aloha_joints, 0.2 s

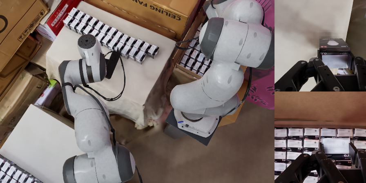R joints -64 4 -13 -153 47 150 57, 117 -687 68, 34 5 -94, 6 -100 -3, 44. L joints -46 47 -3 -78 4 121 -61, 476 -235 81, -3 7 -100, -18 98 7, 44. Camera 124 -16 1362, 11 -18 -98, -86 -51 0
[-0.807, 0.816, -0.060, -1.365, 0.072, 2.113, -1.056, 0.50, -1.120, 0.071, -0.232, -2.677, 0.826, 2.622, 0.997, 0.50]

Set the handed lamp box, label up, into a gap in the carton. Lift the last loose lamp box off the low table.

[-0.848, 0.888, -0.060, -1.232, 0.078, 2.047, -1.093, 0.50, -1.125, 0.183, -0.220, -2.594, 0.928, 2.652, 0.915, 0.51]
